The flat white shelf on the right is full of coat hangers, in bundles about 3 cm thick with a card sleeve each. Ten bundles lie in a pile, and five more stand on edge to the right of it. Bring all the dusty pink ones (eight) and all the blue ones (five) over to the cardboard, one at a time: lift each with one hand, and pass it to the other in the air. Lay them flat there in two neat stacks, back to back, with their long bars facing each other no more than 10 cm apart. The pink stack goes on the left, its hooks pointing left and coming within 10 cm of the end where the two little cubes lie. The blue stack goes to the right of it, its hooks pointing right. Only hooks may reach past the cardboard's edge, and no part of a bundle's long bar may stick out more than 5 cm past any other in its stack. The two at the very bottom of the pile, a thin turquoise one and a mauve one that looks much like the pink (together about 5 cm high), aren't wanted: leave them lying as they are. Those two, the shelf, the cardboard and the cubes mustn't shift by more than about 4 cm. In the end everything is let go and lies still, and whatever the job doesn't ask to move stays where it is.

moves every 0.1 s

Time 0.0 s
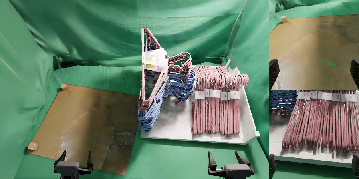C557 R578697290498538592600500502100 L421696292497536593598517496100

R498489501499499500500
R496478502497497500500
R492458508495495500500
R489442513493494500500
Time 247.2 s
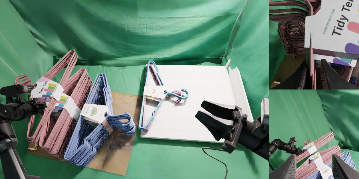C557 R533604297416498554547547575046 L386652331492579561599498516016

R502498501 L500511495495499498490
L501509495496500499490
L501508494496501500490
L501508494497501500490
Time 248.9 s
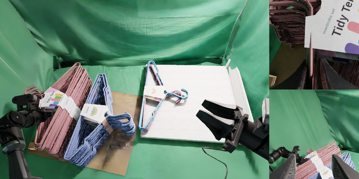C557 R534603297416497555547547575046 L386668329492583555599498516016

L499504504504500501490
L500501503
L500499503
L500498502
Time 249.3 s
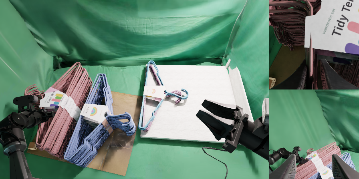C557 R534603297416497555547547575046 L386669329492582557599499516016

L500498502501500500526
L500498502501500500526
L501499502501499500520
L501506500
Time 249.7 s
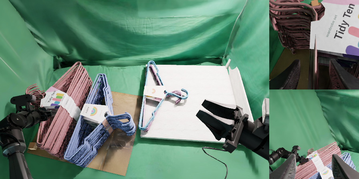C557 R534603297416497555547547575046 L385667330490579560598499518040

L502508499497501498500
L502507499497501499500
L502507499497501499500
L502507499497501499500
L502507499
L502501496497501499500
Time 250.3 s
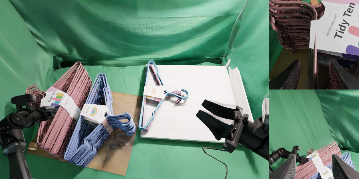C557 R534603297416497555547547575046 L385667330491580559598498518040

L502494494497501499500
L503481490
L502470486
L502462483501499502500
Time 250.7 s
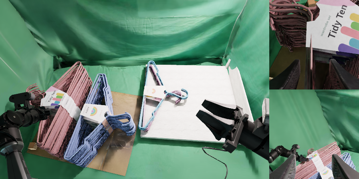C557 R534603297416497555547547575046 L387662329493581558599497516040

L501457480504498504500
L501454479505497505500
L500454479506497505500
L499468484504497504500
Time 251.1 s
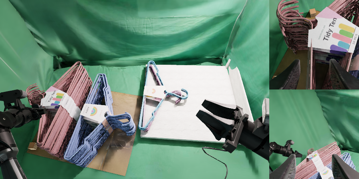C557 R534603297416497555547547575046 L388649325490577563599500516040

L498483488502498503500
L497493492
L497496493
L497496494
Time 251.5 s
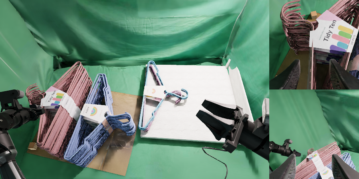C557 R534603297416497555547547575046 L388647323489576564599500517040

L497496494
L497497495
L498497496
L499499498
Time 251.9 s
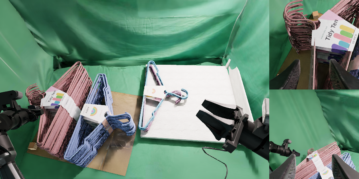C557 R534603297416497555547547575046 L388646322488576564598501518040

hold
hold
hold
hold
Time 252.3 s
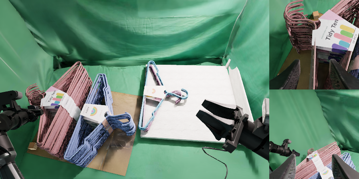C557 R534603297416497555547547575046 L388646322487576564598501518040

hold
hold
hold
hold
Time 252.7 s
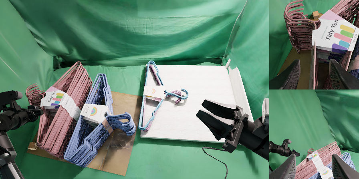C557 R534603297416497555547547575046 L388646322487576564598501518040

hold
hold
hold
hold
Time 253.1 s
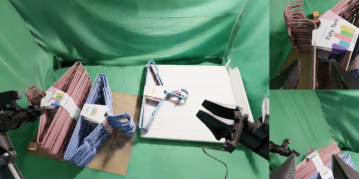C557 R534603297416497555547547575046 L388646322487576564598501518040

done
